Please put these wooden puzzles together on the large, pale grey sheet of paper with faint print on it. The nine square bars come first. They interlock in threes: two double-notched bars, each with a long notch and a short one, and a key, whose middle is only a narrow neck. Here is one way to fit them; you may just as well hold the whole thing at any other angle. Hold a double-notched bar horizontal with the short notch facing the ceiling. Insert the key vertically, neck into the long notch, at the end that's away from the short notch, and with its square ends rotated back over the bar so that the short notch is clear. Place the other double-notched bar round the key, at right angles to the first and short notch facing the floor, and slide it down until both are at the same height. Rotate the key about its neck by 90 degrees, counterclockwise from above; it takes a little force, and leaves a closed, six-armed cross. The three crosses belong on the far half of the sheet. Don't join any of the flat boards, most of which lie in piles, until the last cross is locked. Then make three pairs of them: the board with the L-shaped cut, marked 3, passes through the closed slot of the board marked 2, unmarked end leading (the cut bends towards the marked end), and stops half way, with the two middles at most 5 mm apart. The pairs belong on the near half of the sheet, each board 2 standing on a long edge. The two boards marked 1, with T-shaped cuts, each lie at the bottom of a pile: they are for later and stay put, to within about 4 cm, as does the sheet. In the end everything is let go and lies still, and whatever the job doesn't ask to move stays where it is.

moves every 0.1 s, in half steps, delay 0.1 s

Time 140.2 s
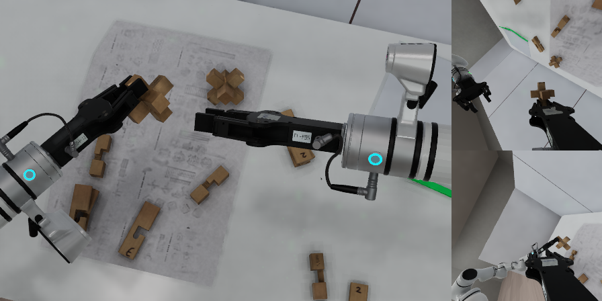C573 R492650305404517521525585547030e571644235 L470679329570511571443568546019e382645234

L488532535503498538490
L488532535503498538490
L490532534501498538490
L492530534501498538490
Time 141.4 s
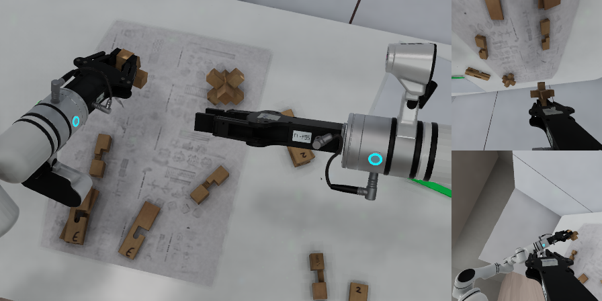C573 R492650305404517521525585547030e571644235 L461702349535557574410499543019e393649252

L494538534500498536490
L491538532501498538490
L494540534501498538490
L494542534503498538490
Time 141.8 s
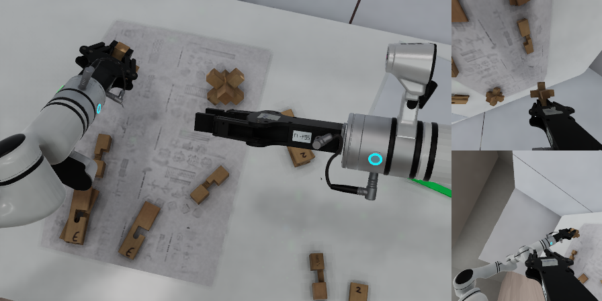C573 R492650305404517521525585547030e571644235 L458710356516564575413473541019e404650261

L493544532501498538490
L491546530501498538490
L493548530502498534490
L494558523499498531490
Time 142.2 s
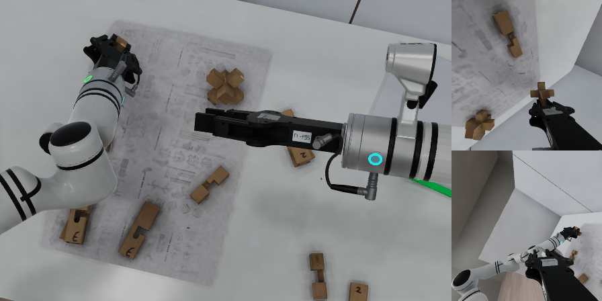C573 R492650305404517521525585547030e571644235 L455719363497564576423450539019e418651268

L500550512499500516490
L505538503
L502522498e515494507
L502508498e506492509
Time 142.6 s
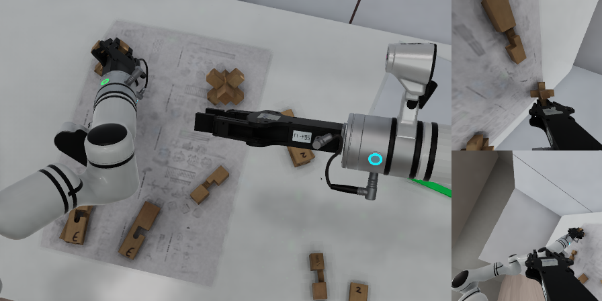C573 R492650305404517521525585547030e571644235 L455727365490564577428442539019e429651270

L502504498498500500514
L502504498498498498513
L500504498500498498511
hold
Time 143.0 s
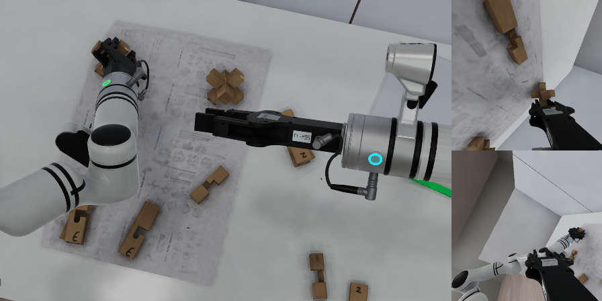C573 R492650305404517521525585547030e571644235 L455728365490564576428442539029e429650271

hold
hold
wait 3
L503488491
L503478483
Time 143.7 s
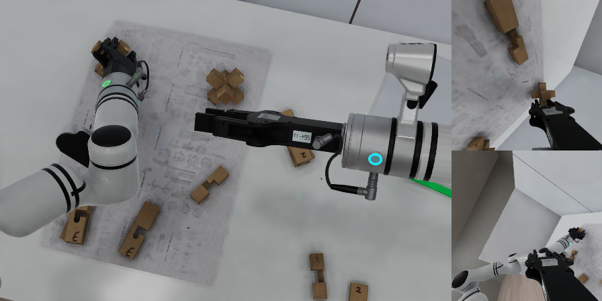C573 R492650305404517521525585547030e571644235 L455728365490564576428442539030e428650271

L498468464493496495500
L493464446486490492500
L494472466493492493500
L493486469490490490500
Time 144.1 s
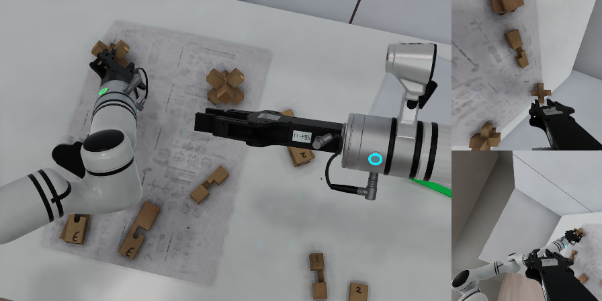C573 R492650305404517521525585547030e571644235 L456723357489568572425447540030e422650270

L486492454481484485500
L485492450477482482510e469486507
L486494454477482482510e471484509
L481494459479482481506
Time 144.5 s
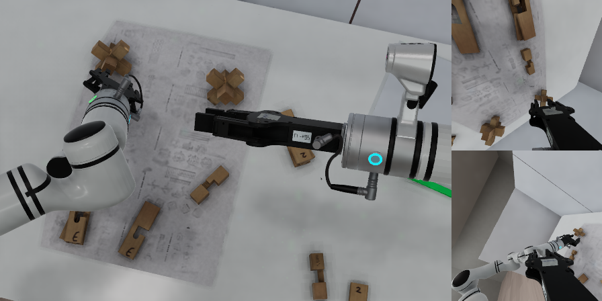C573 R492650305404517521525585547030e571644235 L454722347491579560416462538036e418649270

L483498458479482481500
L480502457477480484500
L483502458477480484500
L485504458477482482500
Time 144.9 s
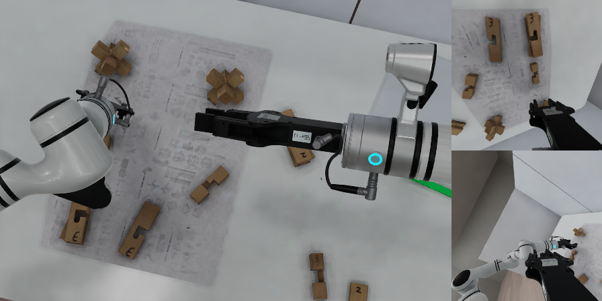C573 R492650305404517521525585547030e571644235 L452723337495589544407480531039e413648270

L483506462479484483500
L484504478486488490500
L487506482489490494500
L491508481488490492500
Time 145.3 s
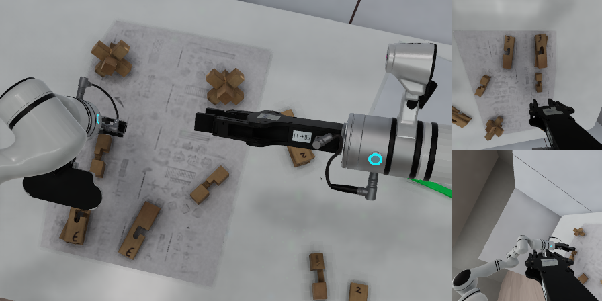C573 R492650305404517521525585547030e571644235 L450724330501595532403493523039e410647269

L489510482490492492500
L490508488493492493500
L492506491493494497500
L496506499
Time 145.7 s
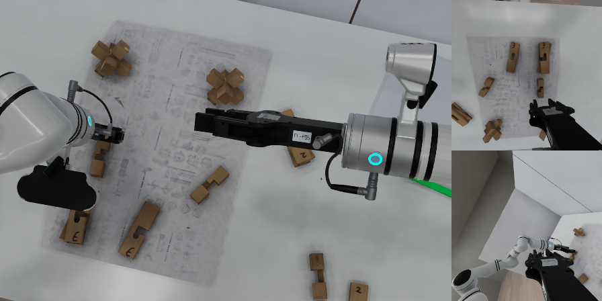C573 R492650305404517521525585547030e571644235 L449726327505597525402500518039e409648268

L497510505
L499512504
L501512504
L500508502
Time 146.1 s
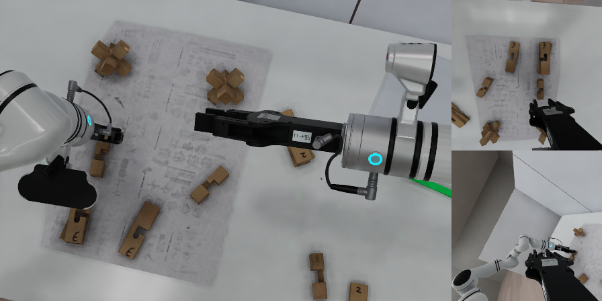C573 R492650305404517521525585547030e571644235 L449728327505597525402500518039e409648268

hold
hold
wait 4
L498514502
L496526503502502500500
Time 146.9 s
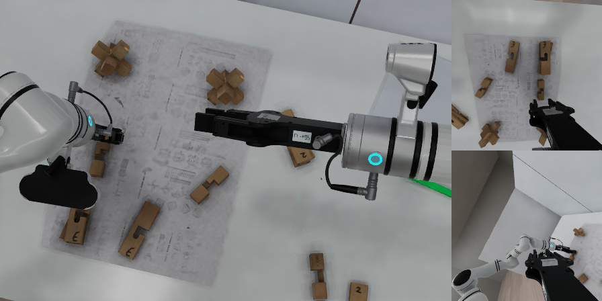C573 R492650305404517521525585547030e571644235 L448729327504597525402500518039e410648268

L496528501
L495520497
L498516500
L498516500
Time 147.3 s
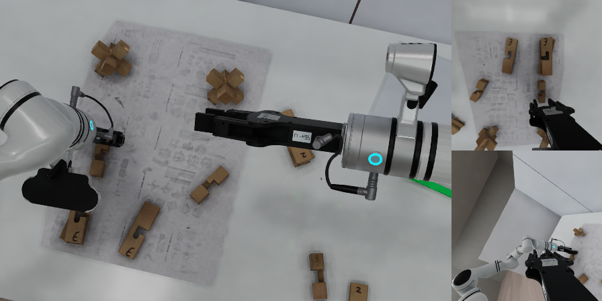C573 R492650305404517521525585547030e571644235 L448734328505597526402500519039e410649267

L500516500
L500512502
L500510502
L500510502
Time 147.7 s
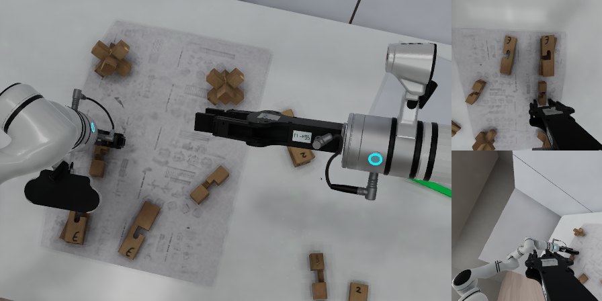C573 R492650305404517521525585547030e571644235 L448736328505597525402500518039e411650267

L500508500
L500504500
L500502500500500498461
L500502500500500500461
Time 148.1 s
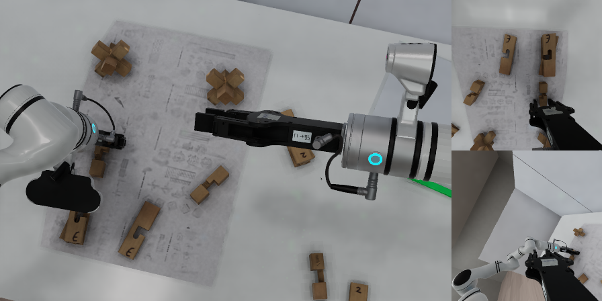C573 R492650305404517521525585547030e571644235 L448738328505597525402500519033e411650267

L500500500500500500474
L498500500500500500482
L500500500500500500482
L500500500500500500482
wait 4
L500486500
L500472500
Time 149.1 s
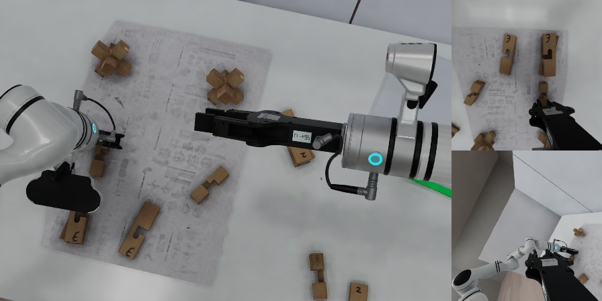C573 R492650305404517521525585547030e571644235 L448737328505597525402500519019e411650267

L510458488500490500490
L522450476500478500490
L538462463502472500490
L547478455502470498490
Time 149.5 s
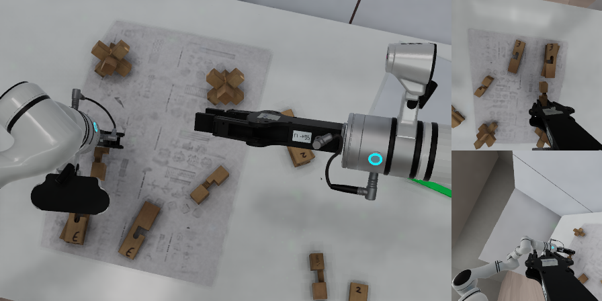C573 R492650305404517521525585547030e571644235 L450730325501597526400500506019e412650267

L554492448500470498490
L550496449500468500490
L554500448500468498490
L552502446498468498490e545506500
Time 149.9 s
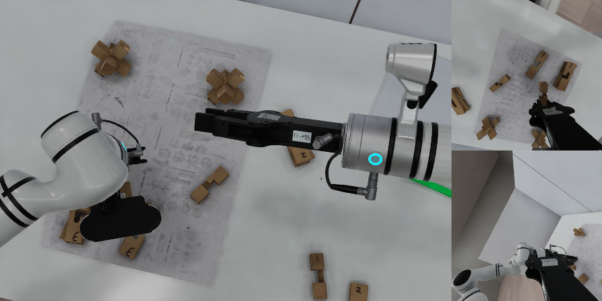C573 R492650305404517521525585547030e571644235 L458728315495596526402500481019e420654264

L552502446498468498490e544500507
L547500453500468502490
L546504451500468500490
L550508447500468500490e550498497
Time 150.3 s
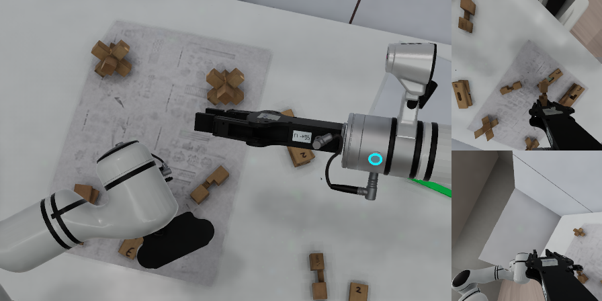C573 R492650305404517521525585547030e571643235 L467728305489597524410500456019e430655263

L546512447500468500490e545492504
L540510459500474500490
L527508469498482500490
L522512476500488500490
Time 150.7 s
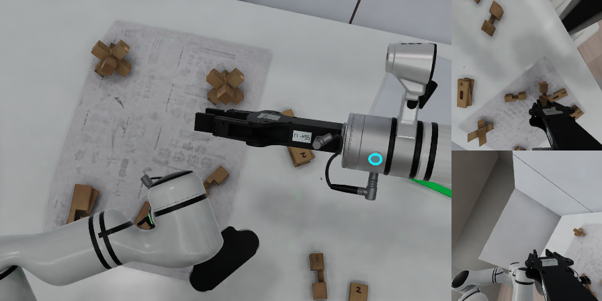C573 R492650305404517521525585547030e571643235 L475731296484597520422501437019e439655263

L517516483500488500490e515488514
L518518485500490500490e512484520
L508512499502494502490
L508510497502494502490
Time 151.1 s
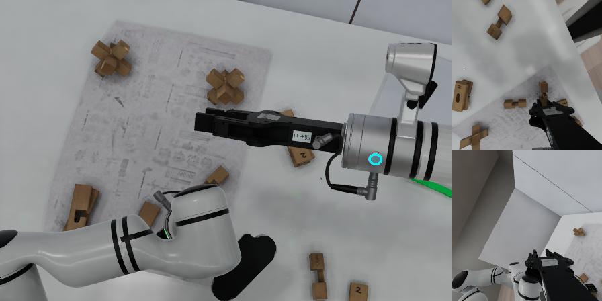C573 R492650305404517521525585547030e571643235 L478734292483597518428500430019e442654264

L507512495
L506514497e499486520
L500514500e495482527
L496510513
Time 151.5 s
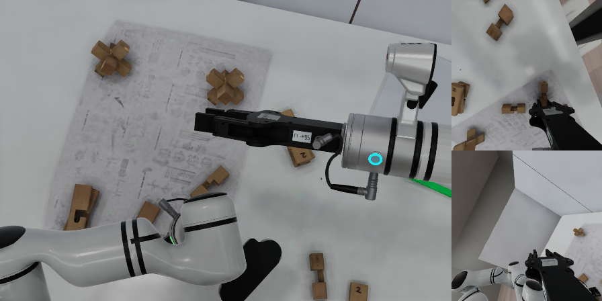C573 R492650305404517521525585547030e571643235 L479737290482597518430500429019e443653265

L499506508500500500522
L500502502500500500522
L502500502500500500519
hold
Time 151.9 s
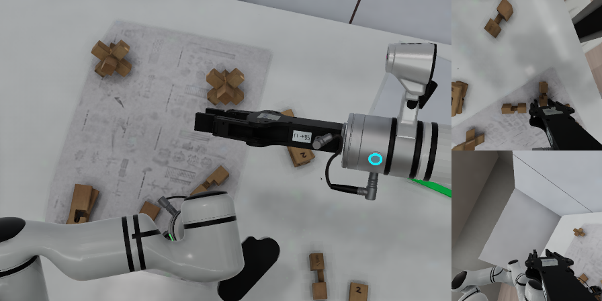C573 R492650305404517521525585547030e571643235 L479738291482597518430500429037e443651266

hold
hold
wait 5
R500500500500500500510 L502484498
R500500500500500500510 L504468497
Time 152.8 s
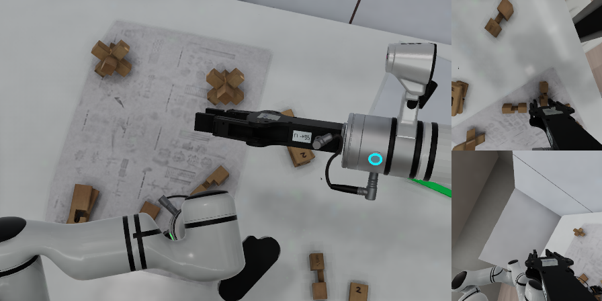C573 R492650305404517521525585547031e571643235 L479737291482597518430500429040e443651267

R500500500500500500506 L500462502500490490500
L497466507501480482500e450486529
L488478510500472478500e438488527
L485484519502472477500
